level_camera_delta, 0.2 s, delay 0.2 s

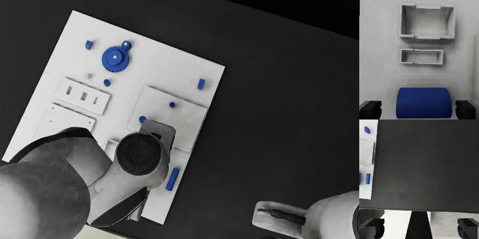R 206 803 -1, -1 100 -2, 96 1 -27, 78. L -65 1061 119, -1 100 0, 34 0 94, 77. Camera 1109, 0 98 22, 100 0 0

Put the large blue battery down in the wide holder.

L502507504500500500501
